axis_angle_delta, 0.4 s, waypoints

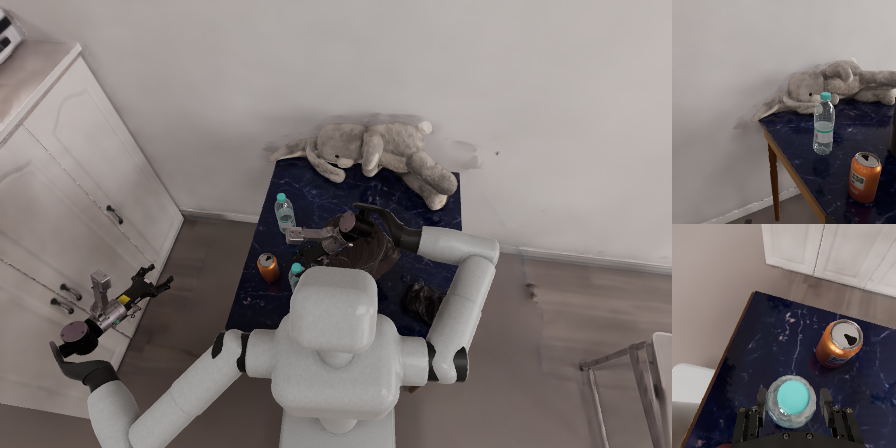R 310 131 220, -15 68 -72, 98 21 0, 51. L 256 546 236, 85 -44 -28, -46 -89 -1, 71. Camera -195 -17 1263, 54 3 -84, 5 -100 -1

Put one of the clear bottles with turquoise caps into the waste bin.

right position: -0.2 0.8 -1.2; gripper: 1.1
